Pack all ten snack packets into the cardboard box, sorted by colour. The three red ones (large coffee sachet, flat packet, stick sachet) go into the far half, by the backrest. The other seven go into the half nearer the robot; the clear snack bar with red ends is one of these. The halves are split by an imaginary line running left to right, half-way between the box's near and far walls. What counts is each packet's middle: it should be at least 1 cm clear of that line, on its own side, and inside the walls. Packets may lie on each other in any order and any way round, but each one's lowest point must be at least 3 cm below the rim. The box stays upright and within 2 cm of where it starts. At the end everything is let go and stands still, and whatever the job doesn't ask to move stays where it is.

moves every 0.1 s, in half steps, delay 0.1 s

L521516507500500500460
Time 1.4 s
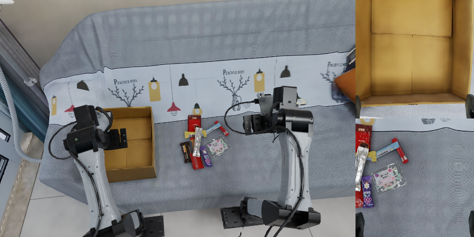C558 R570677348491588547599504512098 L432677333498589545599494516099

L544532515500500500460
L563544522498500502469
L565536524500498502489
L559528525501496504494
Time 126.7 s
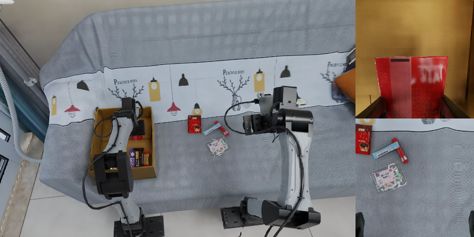C558 R570677348491588547599504512098 L442727369498596530599497515050

L495540509
L495540509
L495534507
L495526505
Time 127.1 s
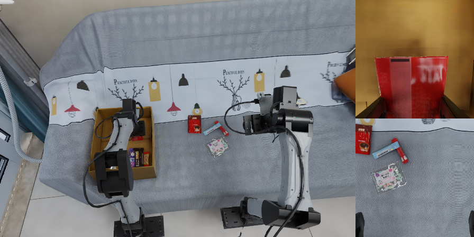C558 R570677348491588547599504512098 L442730369498596529599497515050

L495522505
L495520505
L495520503
L495520503
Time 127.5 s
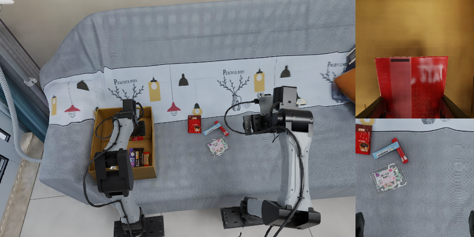C558 R570677348491588547599504512098 L442730370498595530599497515050

L496520501
L496520501
L495520503
L496520501
L496520501
L495520503
L496520501
L496520501
L496520501
L495520503
L496520501
L496518501
L496514501
L495512503
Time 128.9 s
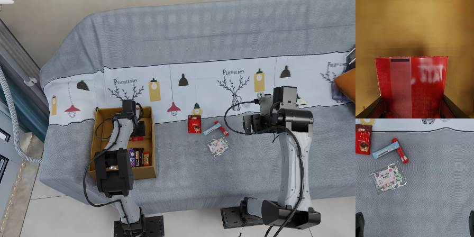C558 R570677348491588547599504512098 L441731370499595530599496515050

L496512501
L498512502
L498512502
L498514502
L498514502
L496514501
L498510502500502498520
L498508502500502498520
L499478496500502500512
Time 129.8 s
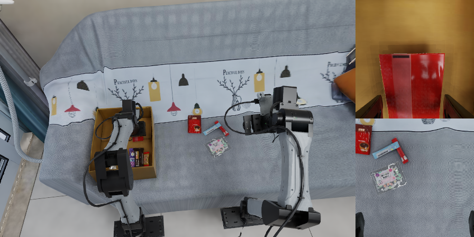C558 R570677348491588547599504512098 L441731370499595530599496515063

L499450492
L506404485500512498500
L513360484500522498500
L537348483502530498500
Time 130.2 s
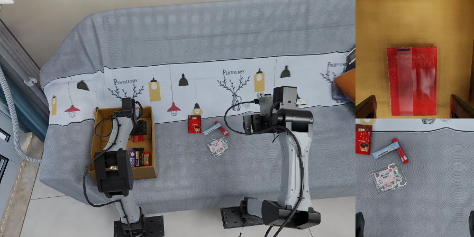C558 R570677348491588547599504512098 L442726370500596529599497513069

L558354478500536498500
L577394475496536497500
L593430476493538495500
L596464482491536495500
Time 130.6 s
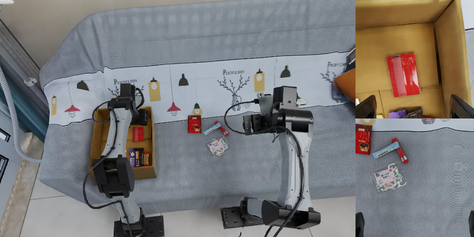C558 R570677348491588547599504512098 L448706372504594533600497498069

L593484490490534497500
L591502500490534497500
L592512506492534497500
L592516508495534495500
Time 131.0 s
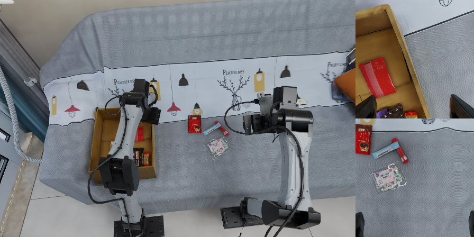C558 R570677348491588547599504512098 L463702372510595530598496482069

L592514510497534495500
L591514512499536496500
L591516514501536496500
L591520512501536494500
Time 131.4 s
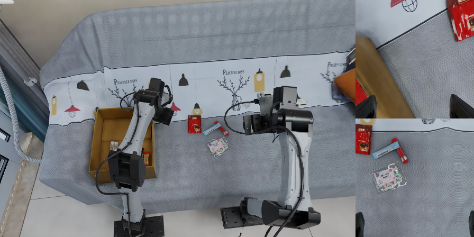C558 R570677348491588547599504512098 L476705374515595526594494466069

L591522514503536494500
L592522518505536493500
L593522524509536493500
L595522526509534491500
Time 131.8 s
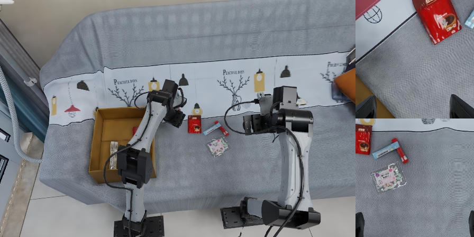C558 R570677348491588547599504512098 L489710374520596522587493451069

L597524527511534492500
L597524527511534492500
L597526527511534492500
L597526527512532490500
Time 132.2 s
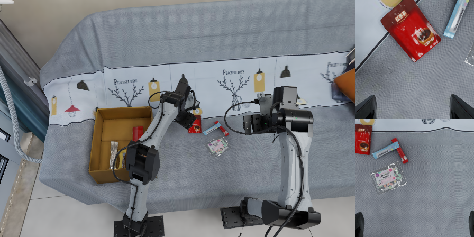C558 R570677348491588547599504512098 L502716376524595520578493438069

L595528526512530490500
L595530524512528490500
L595532524512528490500
L596536522511526492500
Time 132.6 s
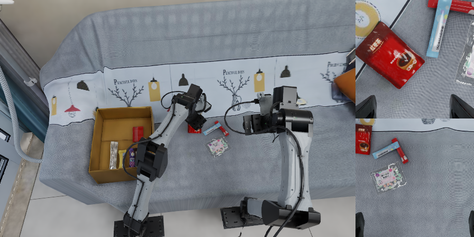C558 R570677348491588547599504512098 L515722378529594519569494428069

L592536522509522491500
L570524519507516491500
L558522517507512493500
L550518516505508493500
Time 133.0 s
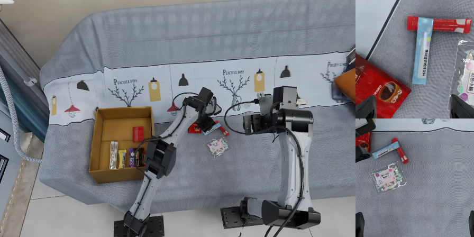C558 R570677348491588547599504512098 L526728380531593518562495422069

L550520516507506493500
L547522511505504495500
L539524508503504494500
L533520511503502494500
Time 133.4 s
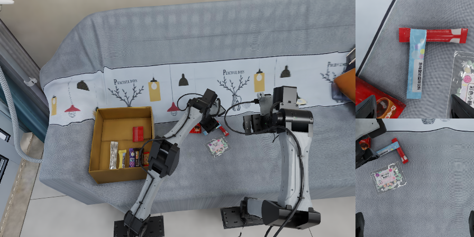C558 R570677348491588547599504512098 L531731381532593518560495420069

L526518514505500495500
L526516514505500495500
L526514512505500495500
L527520510
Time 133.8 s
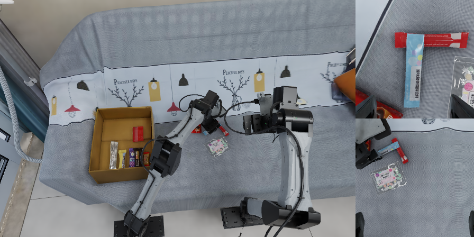C558 R570677348491588547599504512098 L533733381533593519559495420069

L523518510
L519514509
L517508511
L515506510
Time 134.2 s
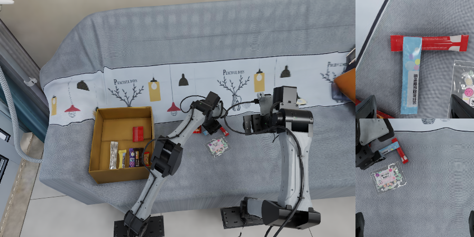C558 R570677348491588547599504512098 L534735381533593518559495419069

L513506510
L513506508
L513506508
L513506508
L513506508
L513506508
L513506508
L513506508
L513506508
L513506506
L509502505
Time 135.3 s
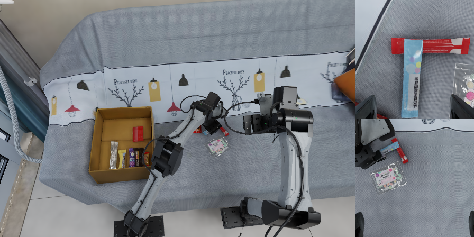C558 R570677348491588547599504512098 L534736382533592519559495420069

L509498505
L507498505
L507498505
L506498503
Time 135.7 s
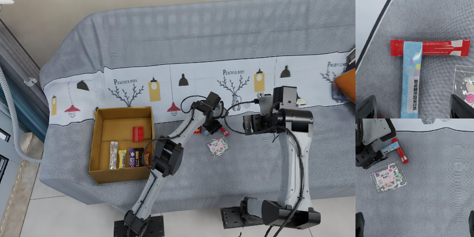C558 R570677348491588547599504512098 L535736382534592519559495420069

L506498503
L506498503
L506498503
L506498503
L506498503
L506498503
L506498503
L504506503500500498495
L504510503500502498495
L502512502500502498494
L498520502500504500494
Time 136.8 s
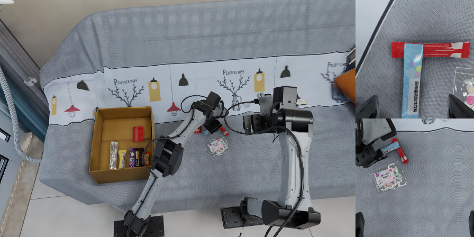C558 R570677348491588547599504512098 L535736382534592520559495420064

L494526499498506500494
L492530497498506502494
L490530497496508501494
L490530497498510500494
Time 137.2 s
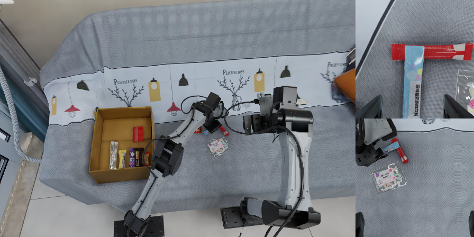C558 R570677348491588547599504512098 L536737383535591521559496419056

L490528497498510500494
L491532495496510499494
L490522499498510500500
L490520500498508498500
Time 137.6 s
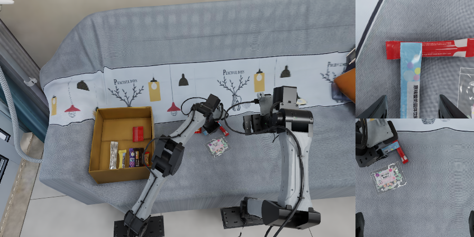C558 R570677348491588547599504512098 L536740382535592519556496418048

L488528498496508499500
L486530498496506499500
L488528500
L488532498
